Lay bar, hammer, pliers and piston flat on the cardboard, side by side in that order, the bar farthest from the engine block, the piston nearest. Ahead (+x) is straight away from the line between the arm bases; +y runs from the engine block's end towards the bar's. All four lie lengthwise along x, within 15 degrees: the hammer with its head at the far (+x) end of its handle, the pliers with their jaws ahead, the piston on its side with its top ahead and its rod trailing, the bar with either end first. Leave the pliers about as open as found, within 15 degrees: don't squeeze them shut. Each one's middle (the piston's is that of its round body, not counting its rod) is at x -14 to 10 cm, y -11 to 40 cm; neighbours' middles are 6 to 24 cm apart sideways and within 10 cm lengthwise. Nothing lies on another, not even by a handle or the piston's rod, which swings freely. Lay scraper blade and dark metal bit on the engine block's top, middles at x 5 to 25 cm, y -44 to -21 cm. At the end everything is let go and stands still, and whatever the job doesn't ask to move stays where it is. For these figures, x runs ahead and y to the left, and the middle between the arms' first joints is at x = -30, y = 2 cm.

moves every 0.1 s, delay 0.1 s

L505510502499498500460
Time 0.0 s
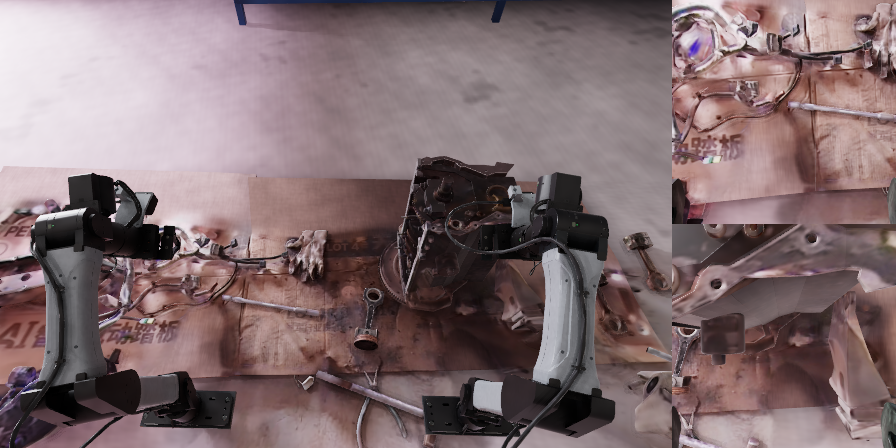C555 R582668352502589546600500497098 L396668355501589545600500496098

L510521503498496500460
L518539508494487499472
L524548513492478499491
L527556518491467498495
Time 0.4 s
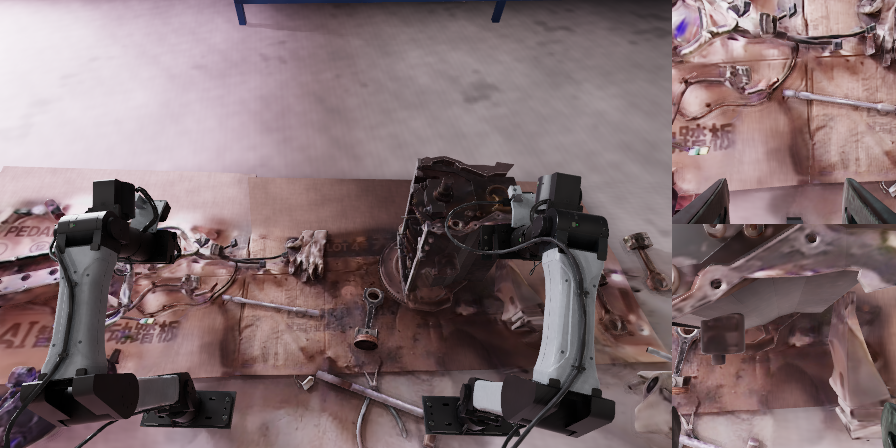C555 R582668352502589546600500497098 L401678355501593537600499500053

L526563521490458498500
L526568520491453498500
L527567518494451498500
L529566515496450498500
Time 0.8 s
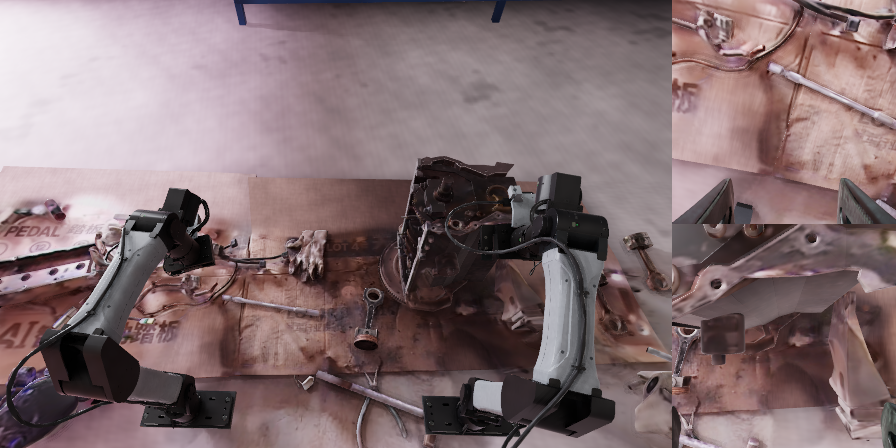C555 R582668352502589546600500497098 L413700359493598520595501531051

L530566514498450497500
L532568512498450496500
L533569510497450494500
L536569508497450492500
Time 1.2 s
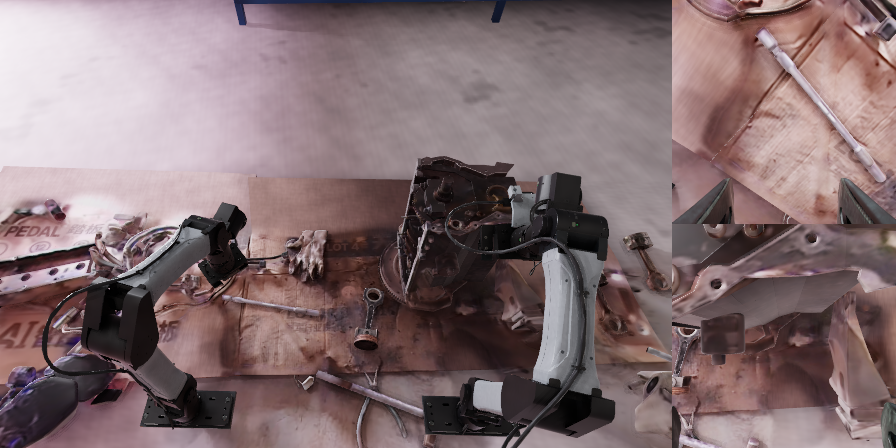C555 R582668352502589546600500497098 L423723362488599507573503568051

L539569506497451490500
L537563503497457490500
L533557502498462490500
L524544501499472492500
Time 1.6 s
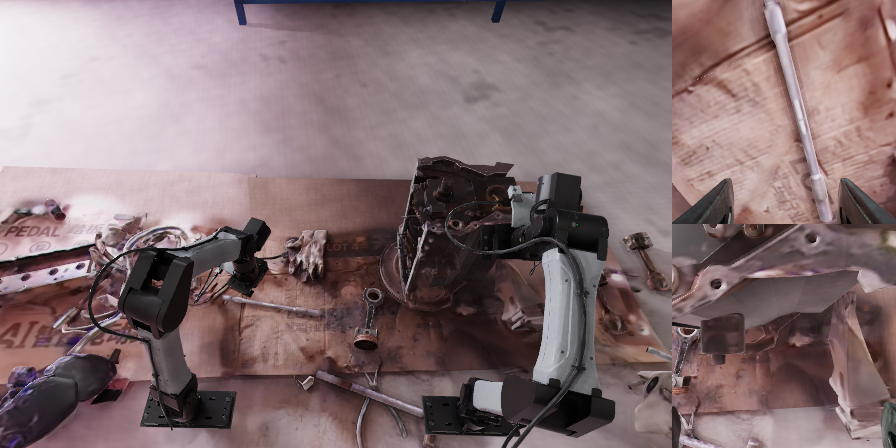C555 R582668352502589546600500497098 L434745364494600500538503592051

L516535500499480494500
L510521499499488496500
L506511497498493498500
L503506494497497499500
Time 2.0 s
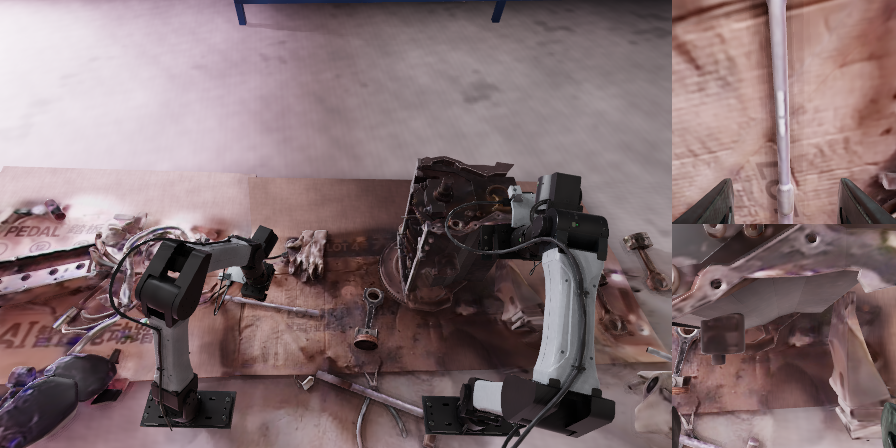C555 R582668352502589546600500497098 L439755366500600501520499598051

L501505492497498500500
L500505491496499501500
L499505490496499501500
L499504490496500501500
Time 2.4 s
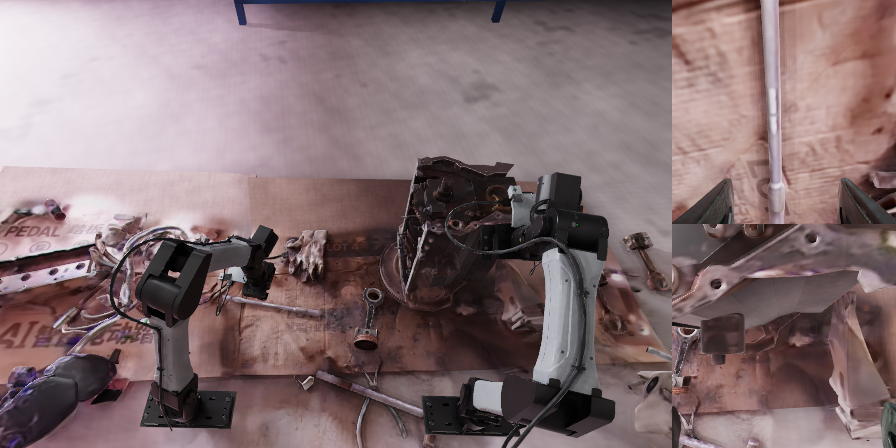C555 R582668352502589546600500497098 L440755367501600502518498598051

L498503491496500501500
L498502493497500501500
L498501495
L499500497
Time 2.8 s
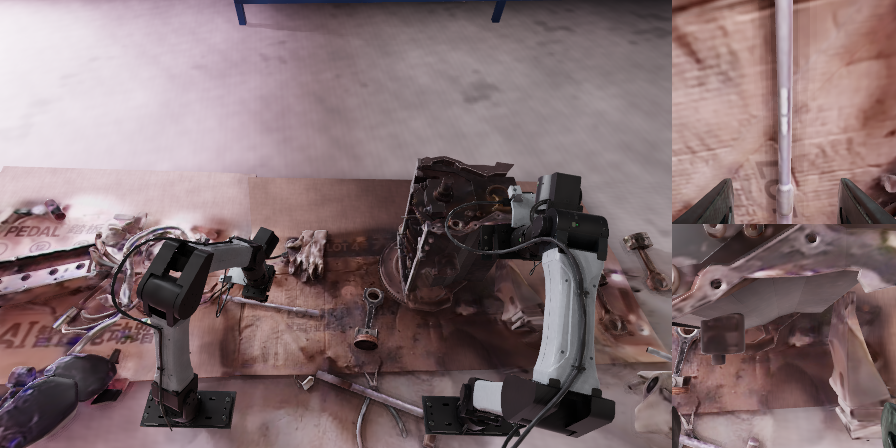C555 R582668352502589546600500497098 L439756365501600500518500598051

hold
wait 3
L500510501
L501521501
L502536501500501500500
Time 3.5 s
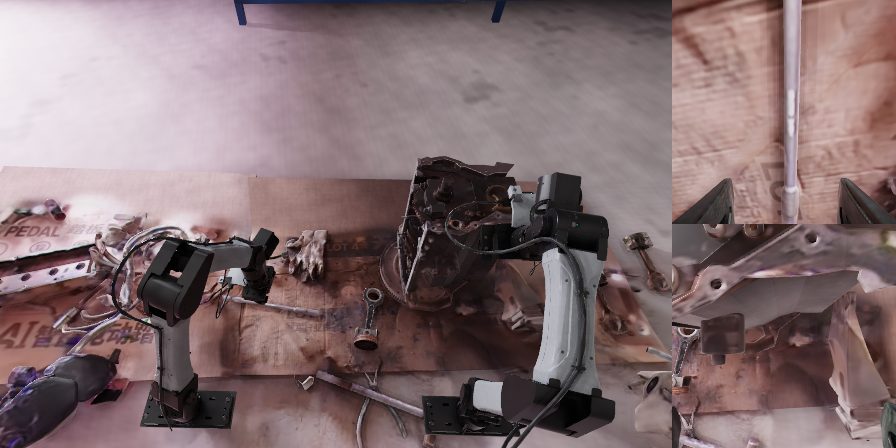C555 R582668352502589546600500497098 L439757364500600498518502598051

L503546503
L505542506503502499500
L506535510505502498500
L507523513506501498500
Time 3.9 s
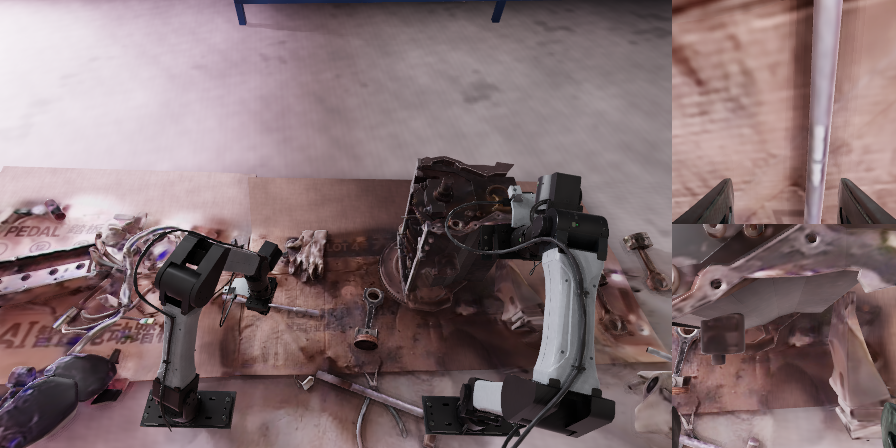C555 R582668352502589546600500497098 L438771361498600494518507598051

L506517514506501497500
L505511512504501498500
L504509511504501498500
L503507510503501499500
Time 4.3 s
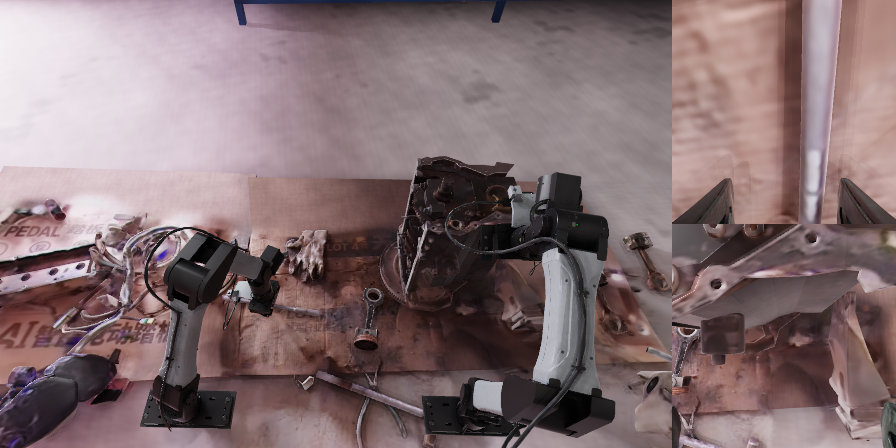C555 R582668352502589546600500497098 L439777362499600496519504598051

L504506510503501499500
L503503510503501499500
L504501511503501498500
L505499511504501498460
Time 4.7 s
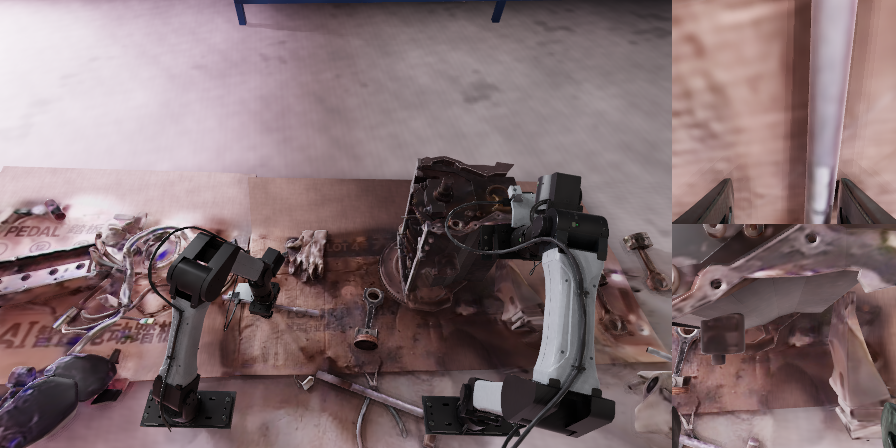C555 R582668352502589546600500497098 L439779362499600495519505598051

L504499511504501498460
L503499509503501499469
L501499505501501500488
L501499505501501500488
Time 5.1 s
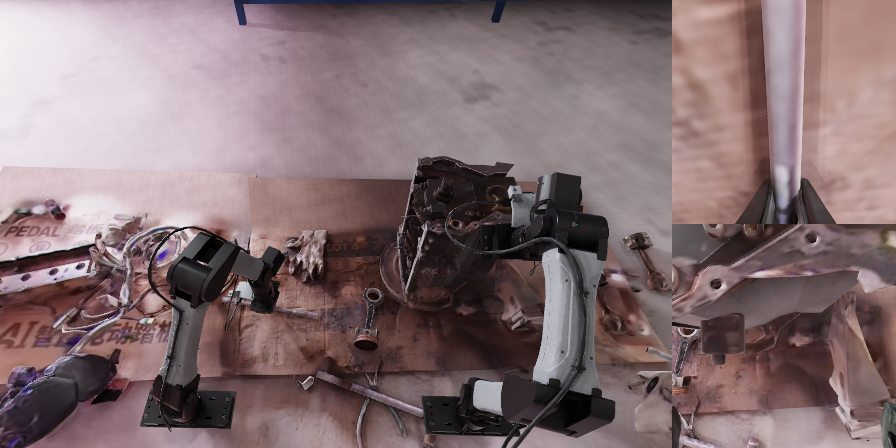C555 R582668352502589546600500497098 L440779364500600498519502598013

L501499505501501499488
L502499505
L502499505
L501499505
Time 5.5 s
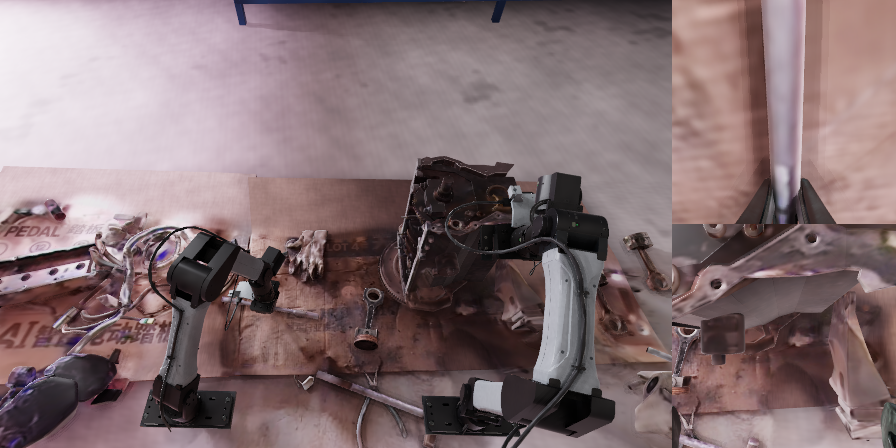C555 R582668352502589546600500497098 L440779364500600497519503598013

L501499505
L501499504
L502499504
L502499504
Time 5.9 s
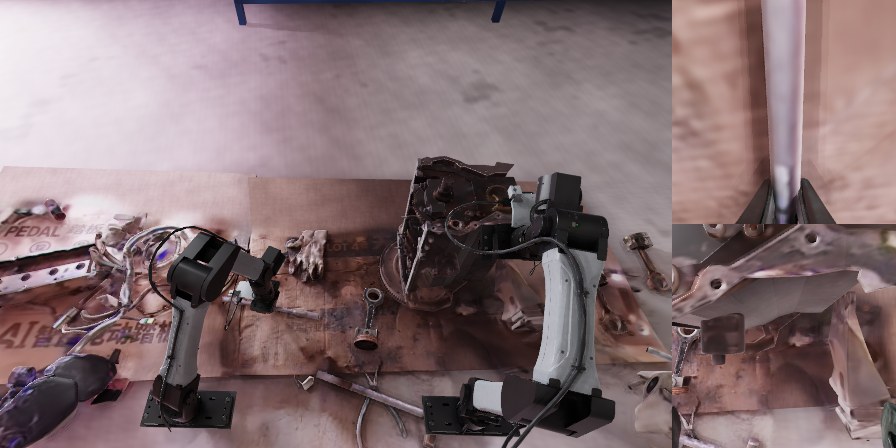C555 R582668352502589546600500497098 L440779364500600497519503598013

L502499503
L502500503
L501500502
L501499502
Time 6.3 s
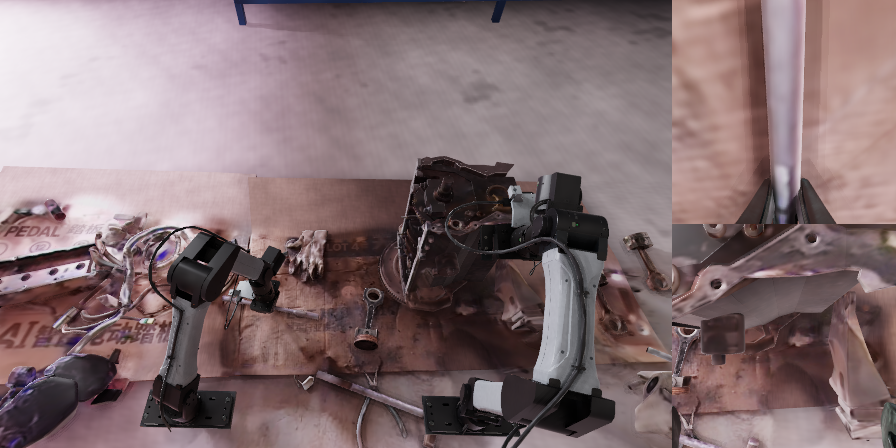C555 R582668352502589546600500497098 L440779364500600497520503598013

hold
L501489501
L501478501
L503472496501507500490
L505466492501514499490
L501470484500526500490
L497479473498536501490
L480488465496544503490
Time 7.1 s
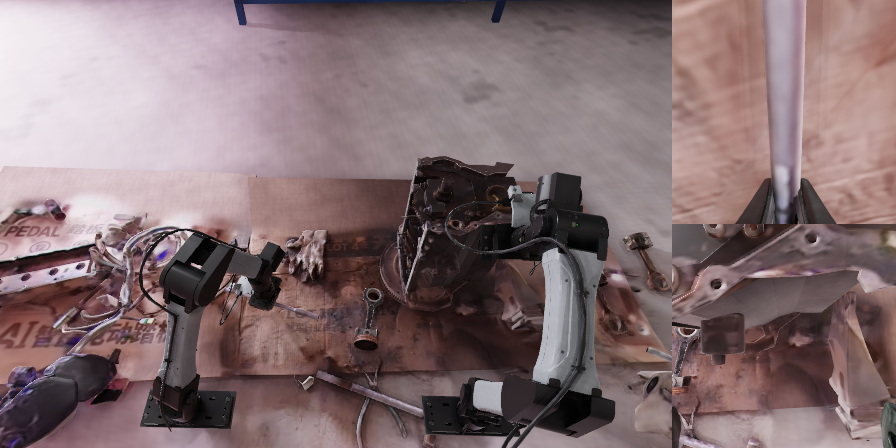C555 R582668352502589546600500497098 L441773364501600501535499594013

L466490465496549503490
L459491467497553502490
L457492472498554501490
L460493479500554501490
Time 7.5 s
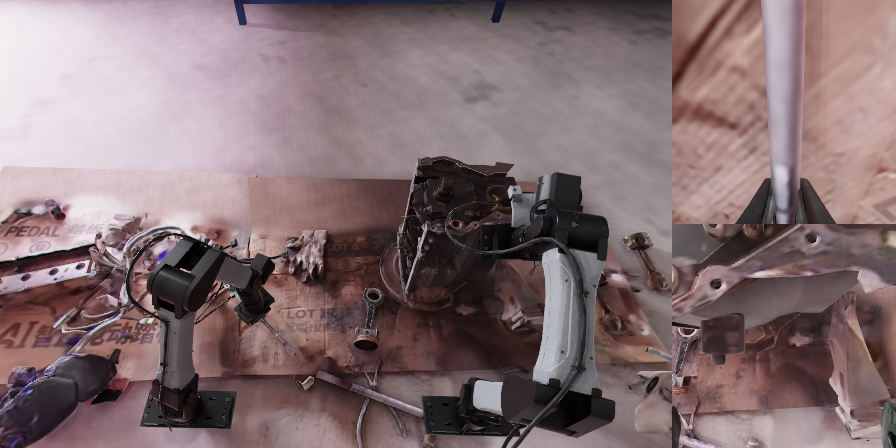C555 R582668352502589546600500497098 L432772351499600494574505567013

L463494484501555501490
L466492497502550502490
L468491508504545502490
L475497513505534502490
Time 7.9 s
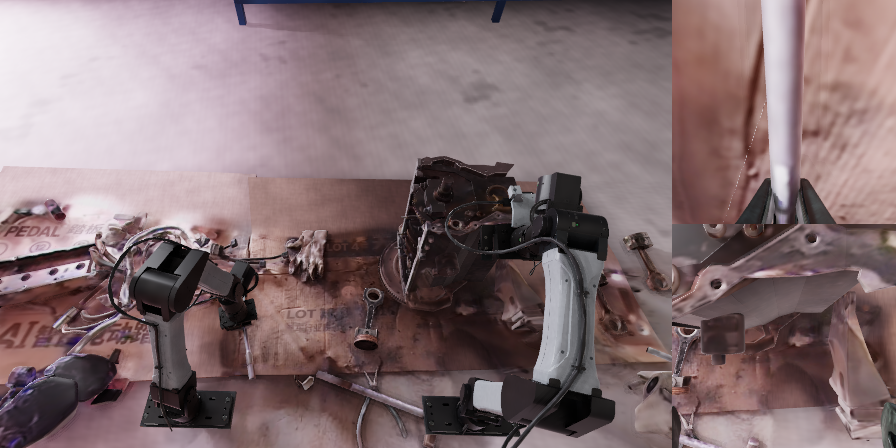C555 R582668352502589546600500497098 L421773346498600494597503524013

L481504511504526502490
L488508505503516503490
L492512499500509503490
L493512494499504503490
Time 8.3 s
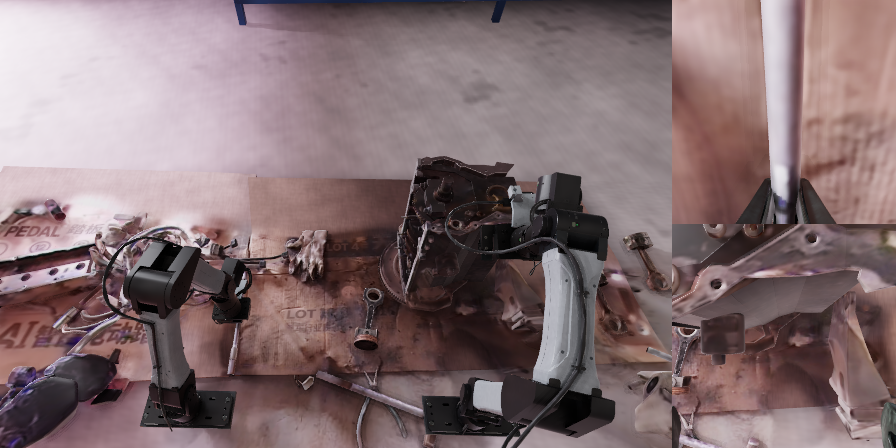C555 R582668352502589546600500497098 L417774351498600500600502499013

L493509494499501503490
L494506495
L494506495
L494504494499499503490
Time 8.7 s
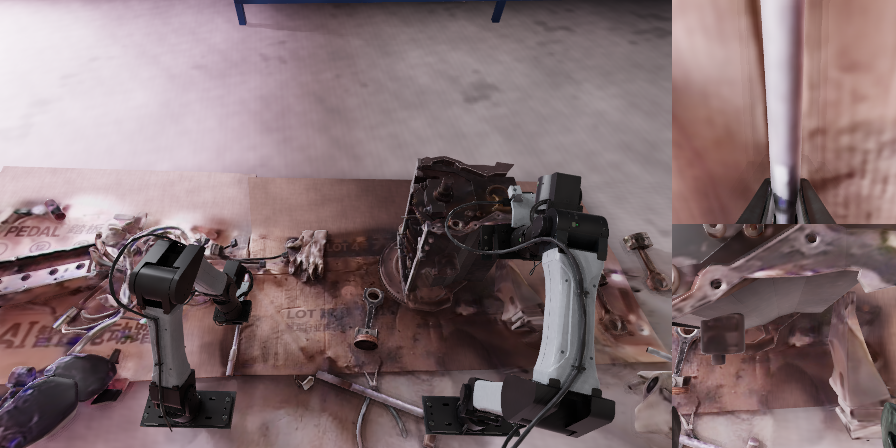C555 R582668352502589546600500497098 L417777351498600500600502495013

L493503492498499503490
L493501492498498503490
L493500492498498503490
L493500492498498503490
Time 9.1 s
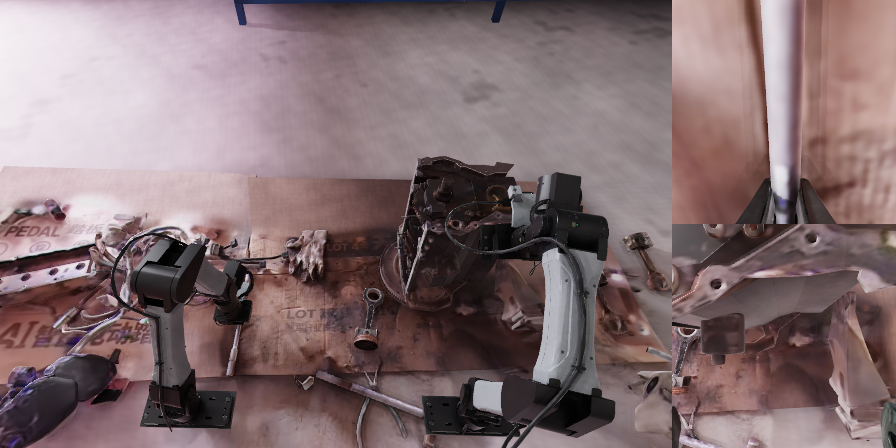C555 R582668352502589546600500497098 L417778351498600501600502495013

L493500491498498503490
L494500492498498502490
L495500493498498502490
L497499497
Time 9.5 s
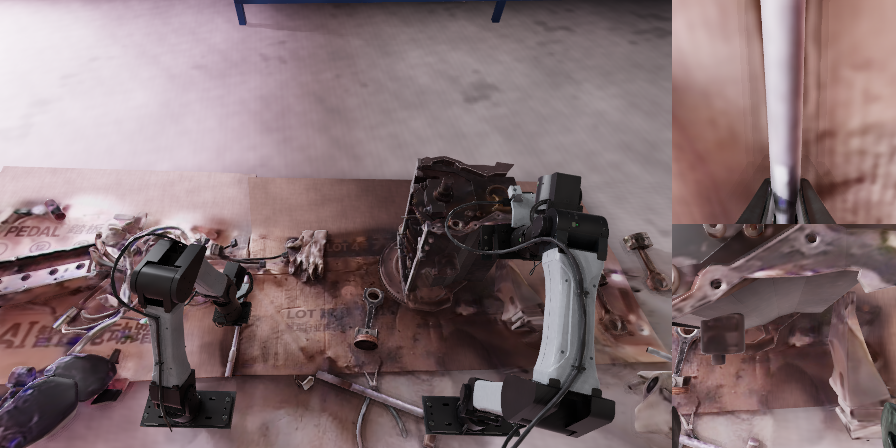C555 R582668352502589546600500497098 L416778350496600500600504495013

L499499498
hold
hold
L500499500500499500538
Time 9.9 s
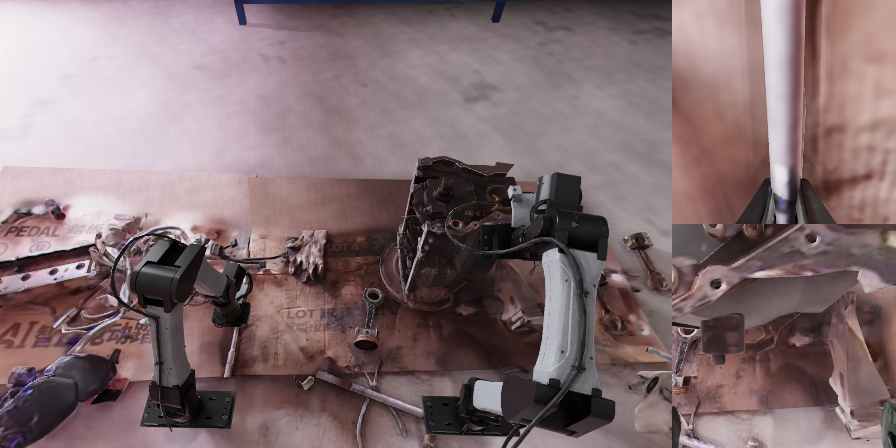C555 R582668352502589546600500497098 L415778349495600499600505496013

L500499500500500500538
L501499500500500499527
hold
hold
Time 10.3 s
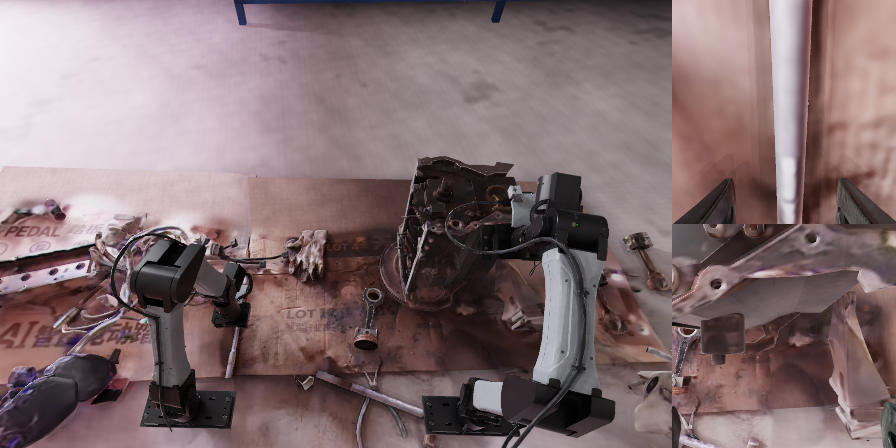C555 R582668352502589546600500497098 L415778349495600499600505497049

hold
hold
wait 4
L500491500
L501482500
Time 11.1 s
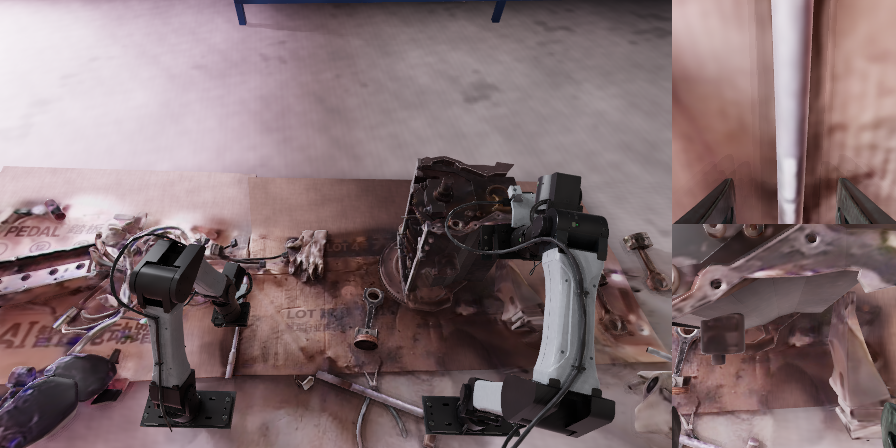C555 R582668352502589546600500497098 L415777349495600499600505497049

L509473499501505498500
L518469496501509497500
L540474488500521493500
L560479482499532490500
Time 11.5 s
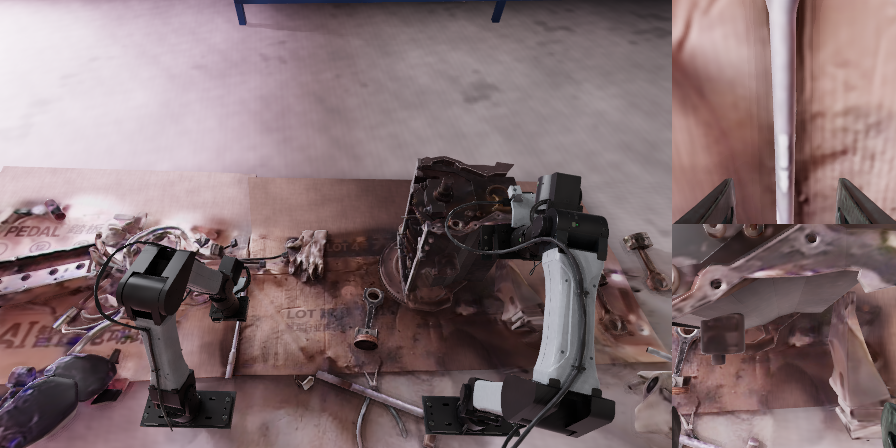C555 R582668352502589546600500497098 L417768351497600504600503494049

L574485477498540486482
L578488475498543484482
L579487476498544483491
L582484479498544482500
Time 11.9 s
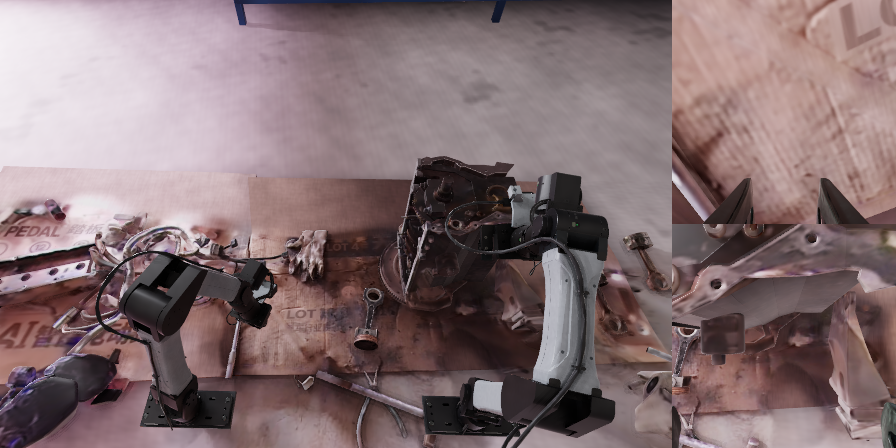C555 R582668352502589546600500497098 L438763345510600502590492457032

L585482479498543481500
L584482476497542482500
L580486467494541484500
L576490461491541486500
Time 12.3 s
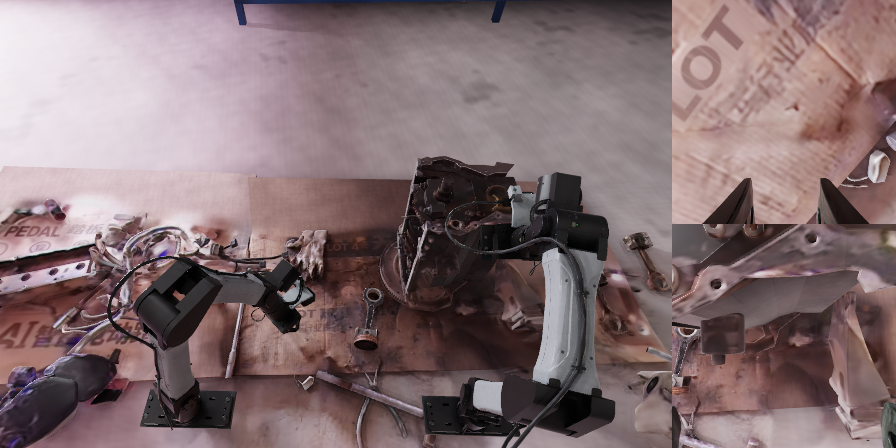C555 R582668352502589546600500497098 L464757340526596495561479424032

L573493456489539487500
L572494454488538487500
L572497452486535487500
L571500450485534487500
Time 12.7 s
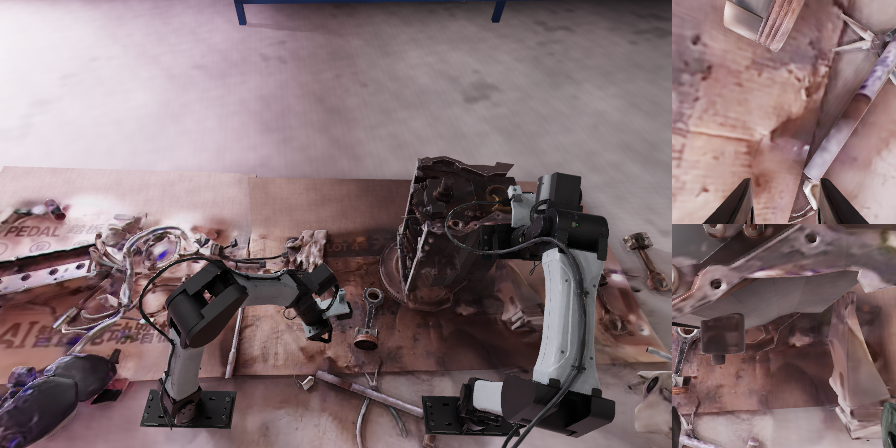C555 R582668352502589546600500497098 L488753330533591477525468409032

L569504450483532487500
L567507450481530488500
L558512453481526490500
L549516456482522492500
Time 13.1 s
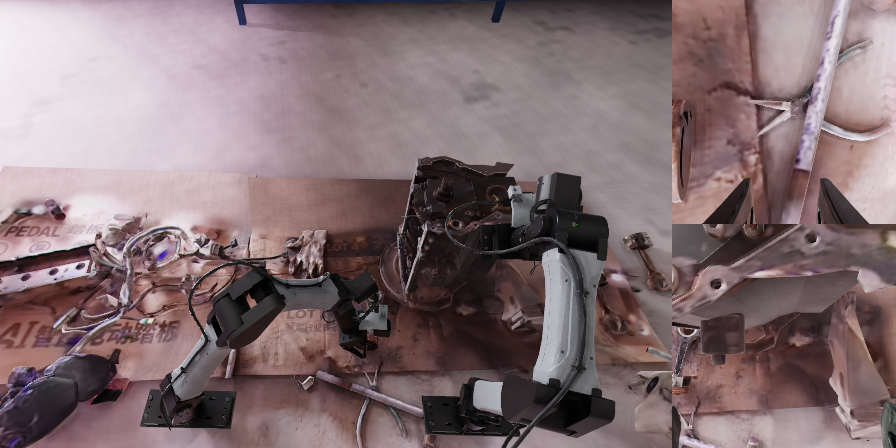C555 R582668352502589546600500497098 L512753319534583456491456411032

L530519462485516496500
L519521468488512498500
L507515476491507499500
L503510483493505499500
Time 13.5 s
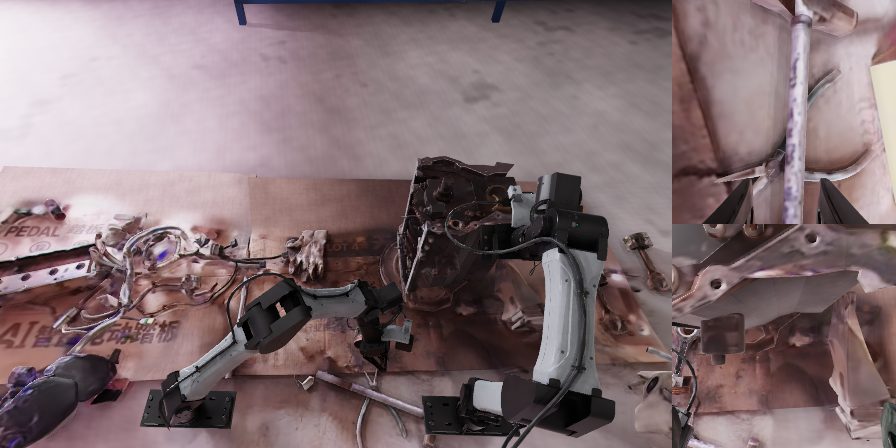C555 R582668352502589546600500497098 L523758311531576443477448418032

L502506487494504499500
L502507489495504498500
L503507490496503498500
L502508490496503499500
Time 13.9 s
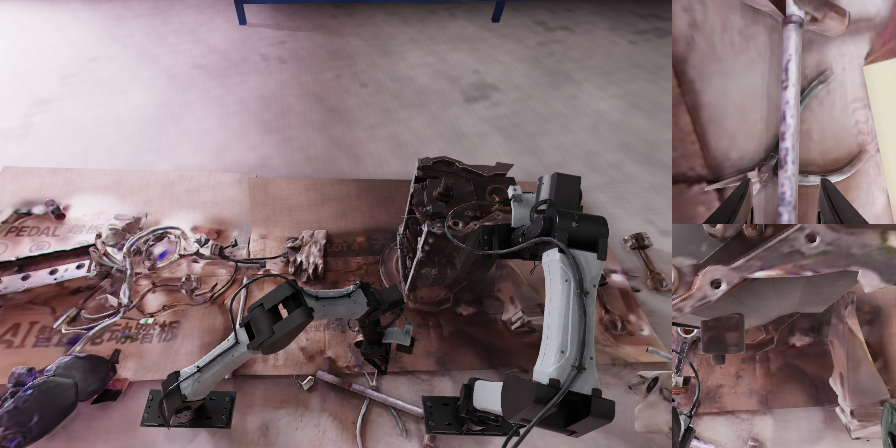C555 R582668352502589546600500497098 L523758310530575441476446419032

L502508491497503499500
L502505493498502499500
L502501495
L502498499
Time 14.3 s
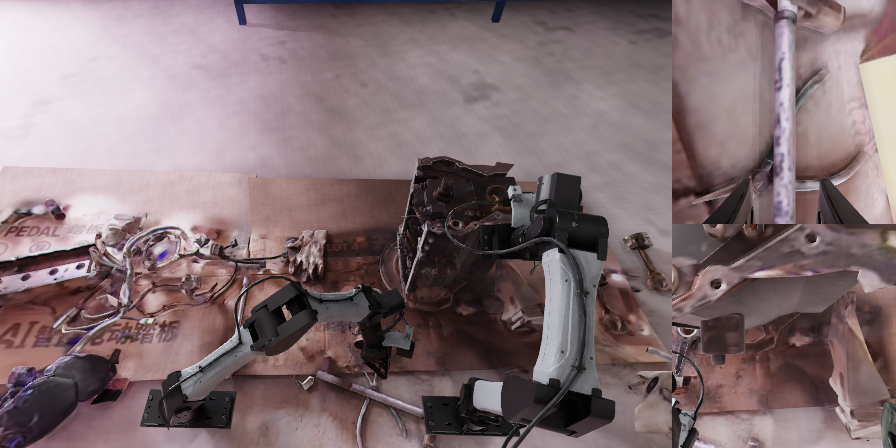C555 R582668352502589546600500497098 L524761308529573438474444422032

L501498501
L501499502
L501499502
L501499502
L501499502
L501499502
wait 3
L504508494
L509516487
L514530475
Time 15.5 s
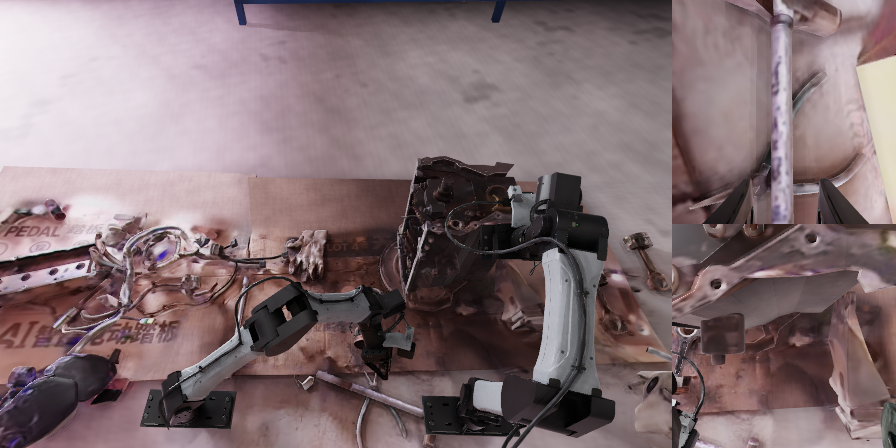C555 R582668352502589546600500497098 L524761307530573438473444422032

L517543464
L516546463
L516541469
L515528481
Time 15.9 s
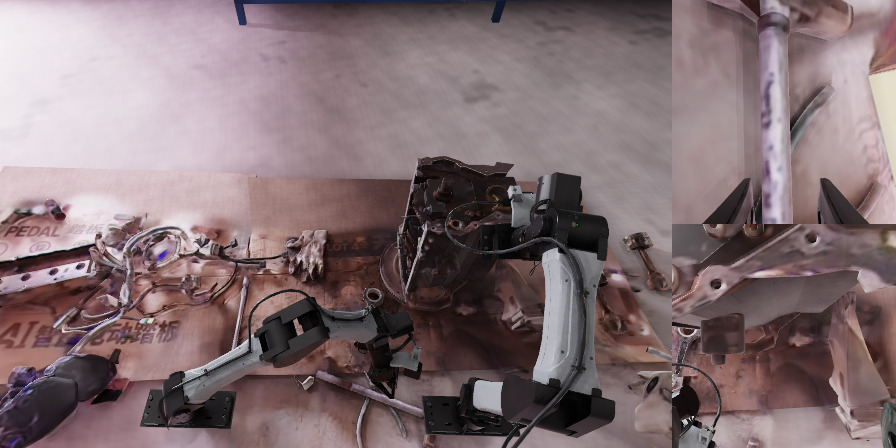C555 R582668352502589546600500497098 L528772296527573437471443423032

L514519489501497500500
L510514495501497500500
L506513495
L502513495
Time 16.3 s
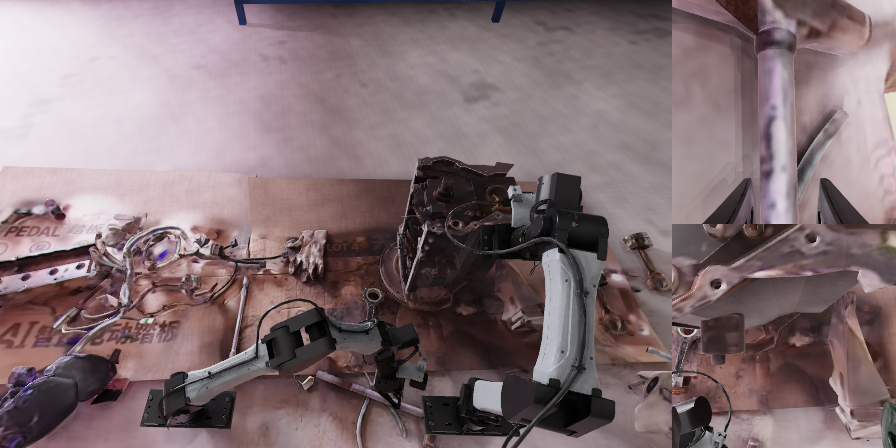C555 R582668352502589546600500497098 L533777292529572437471444422032

L501513494
L500511495
L499510497
L498509498501499502468
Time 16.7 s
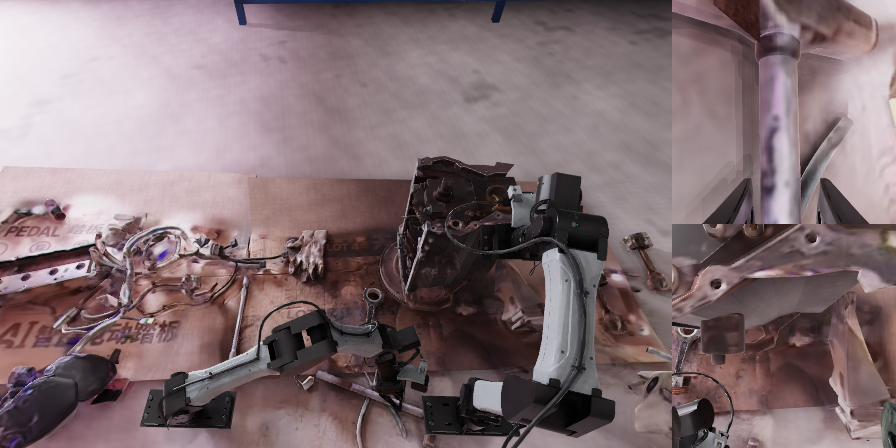C555 R582668352502589546600500497098 L534778291529572437471444422032

L498509498501499502468
L498507497500499503482
L498507497500499503482
L498507497500499502482
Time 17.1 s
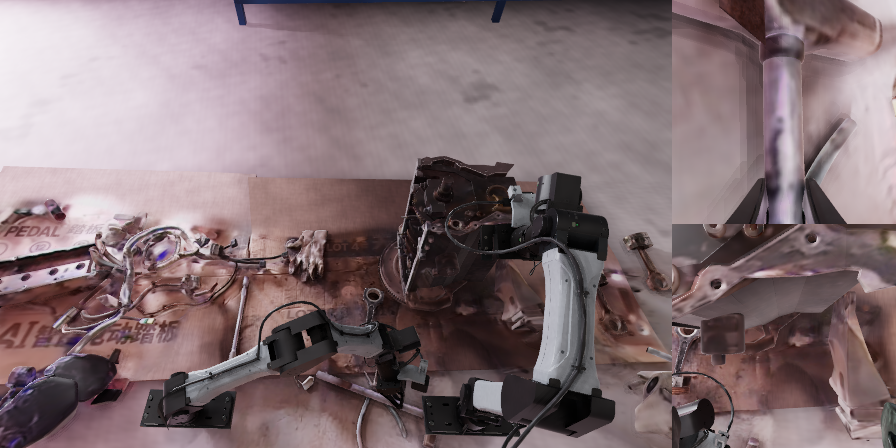C555 R582668352502589546600500497098 L534778292530572438471444422019

L498507497
L498507498
L498507497
L498507498
L498507498
L498507498
L498507498
L498507497
L498506497500499502514
L498506496500499502508
L498505496500499502507
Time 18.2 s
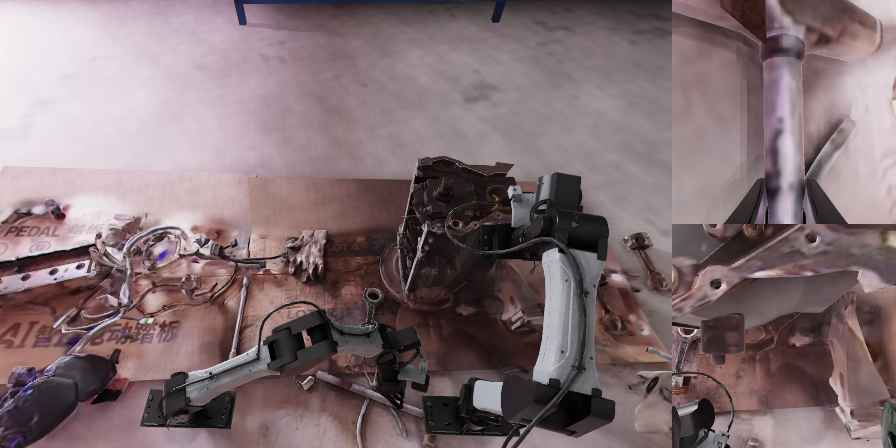C555 R582668352502589546600500497098 L534779291529572438472444422024

L498502498
L498499502
L498499504
L498499504
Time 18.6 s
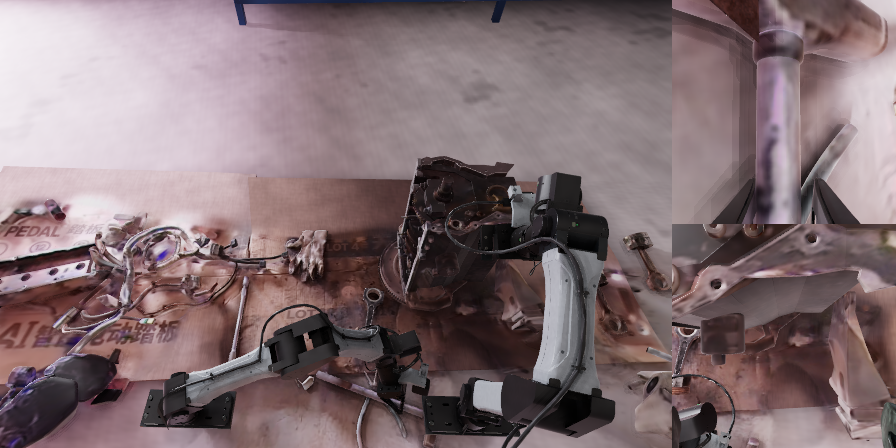C555 R582668352502589546600500497098 L534780289529572437473443422027

L497499504
L497499504
L497499504
L498499503
L497499502
L497499501
L498500502501501500473
L499500502501500500473
L500498501500500500482
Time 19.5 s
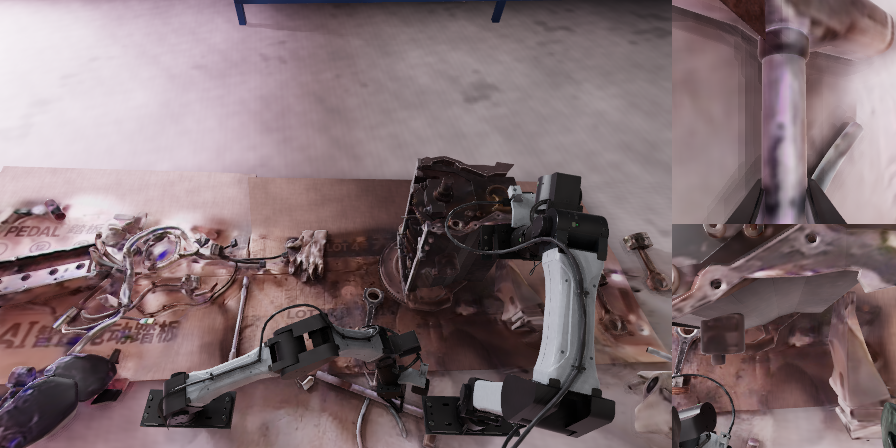C555 R582668352502589546600500497098 L534780290529573438473444422019

L500498501500500500482
L500498501500500500482
L500498501
L500498501
L500498501
L500498501
L500498501
L500498501
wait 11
L510467502498502493490
L520435504495503486490
L522416509494503483490
L529397511493502480490
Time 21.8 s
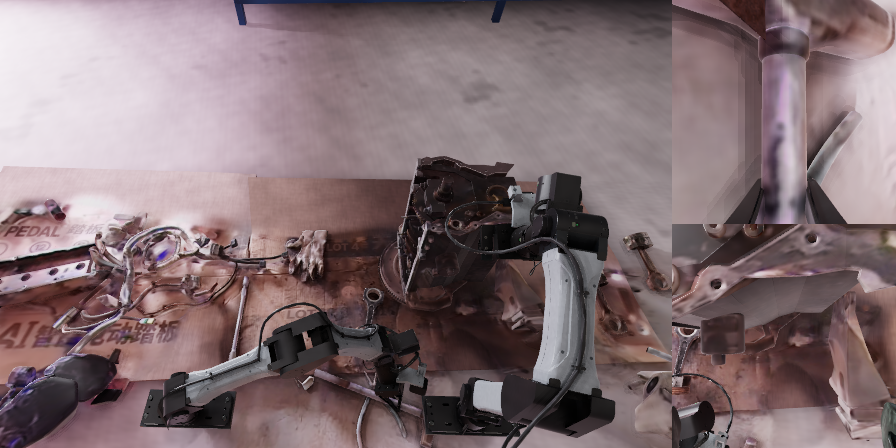C555 R582668352502589546600500497098 L531780291527574438473444421019

L532398513492498477490
L536401512492495472490
L533408509493488470490
L531417507493482469490
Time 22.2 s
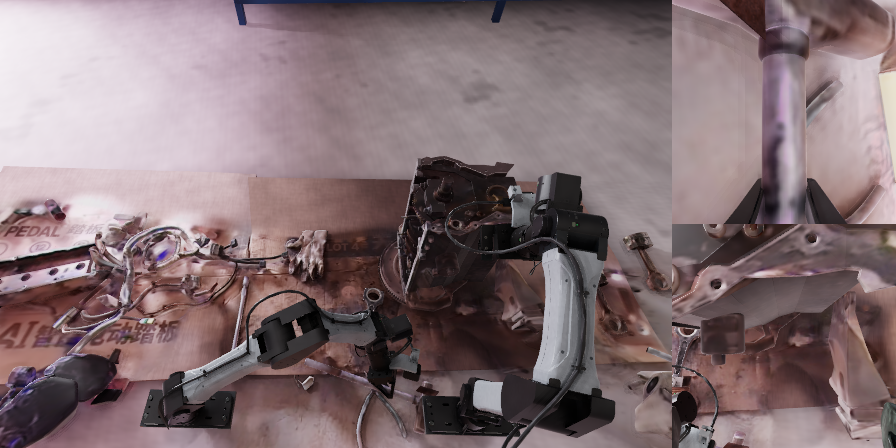C555 R582668352502589546600500497098 L526770298528576441479445419019

L529425507493475470490
L533427511495471469490
L542420522497467466490
L552409532500465463490
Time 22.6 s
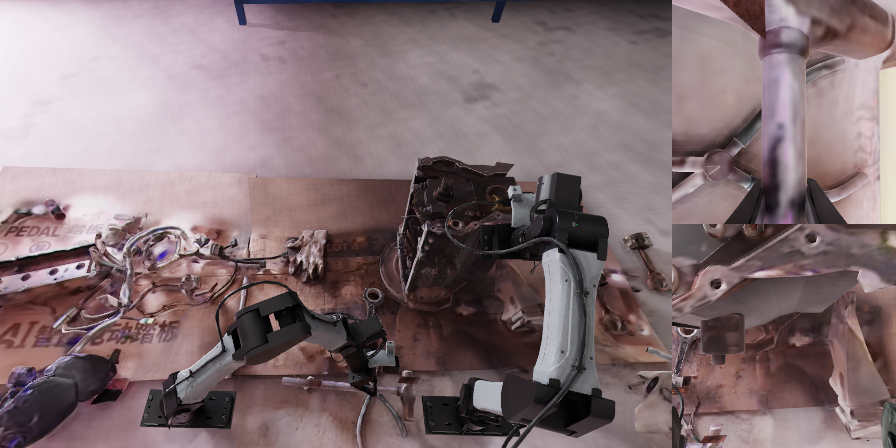C555 R582668352502589546600500497098 L514769298540577451503445416019

L562393548502463460490
L569379560504463458490
L566371570505463456490
L558369576506463457490
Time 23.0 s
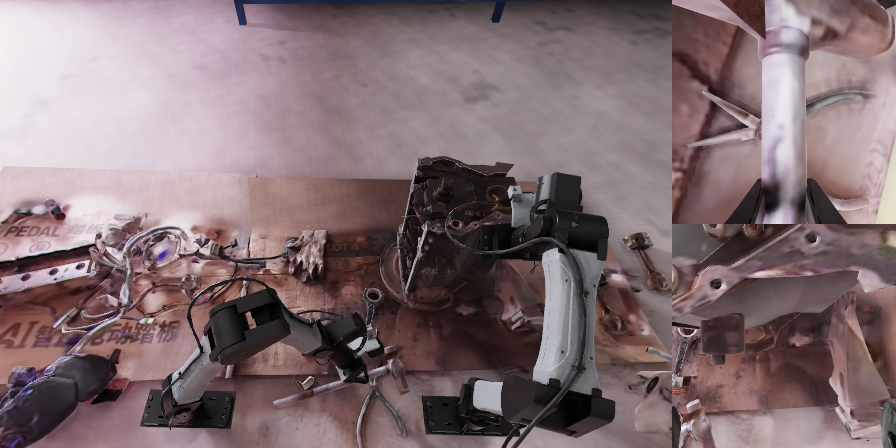C555 R582668352502589546600500497098 L511763308555579473535449421019

L538380573507465459490
L521393567508467461490
L501411558510470464490
L490424554511472466490
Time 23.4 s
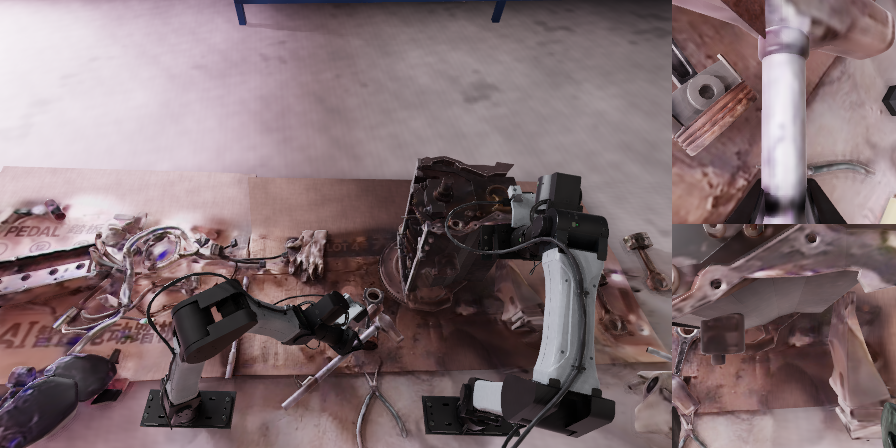C555 R582668352502589546600500497098 L505751326564577500560450438019

L485431552513474466490
L487433556517476465490
L490433562521477464490
L492433568525478463490
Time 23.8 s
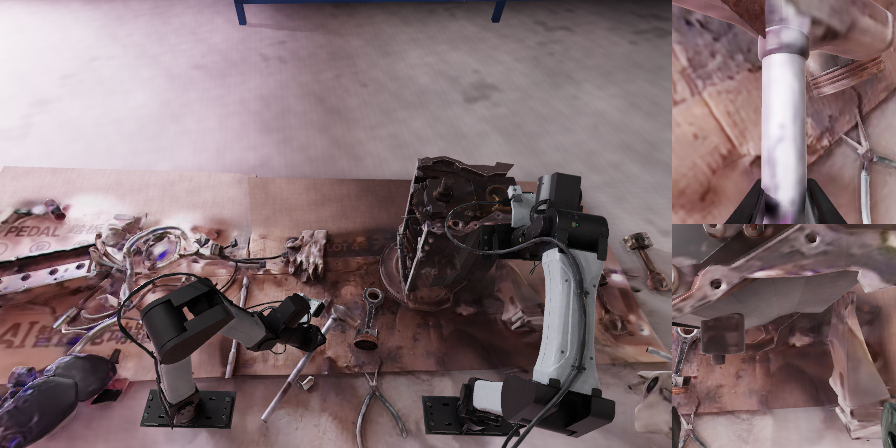C555 R582668352502589546600500497098 L479757331556582514579453460019

L492435575528479464490
L490439581530479467490
L488446585531480470490
L486456586532481474490
